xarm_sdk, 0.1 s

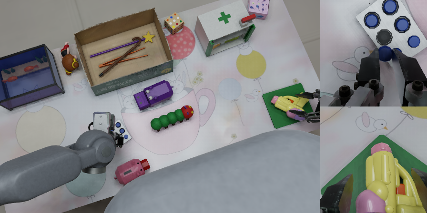R 223 -479 72, 47 53 -71, 74 -67 -1, 58. L 304 129 63, 24 -8 -97, -34 -94 0, 14. Camera 99 33 1221, 21 -7 -97, -31 -95 0
right.set_servo_cartesian([223.0, -478.7, 71.7, -179.6, -44.9, 47.4])
right.set_gripper_position(560)
left.set_servo_cartesian([303.8, 129.5, 62.5, -179.9, -14.5, -20.1])
left.set_gripper_position(133)

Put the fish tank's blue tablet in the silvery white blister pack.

right.set_servo_cartesian([223.2, -478.9, 72.0, -179.5, -45.0, 47.4])
right.set_gripper_position(564)
left.set_servo_cartesian([304.5, 127.5, 62.5, -180.0, -14.7, -20.1])
left.set_gripper_position(0)
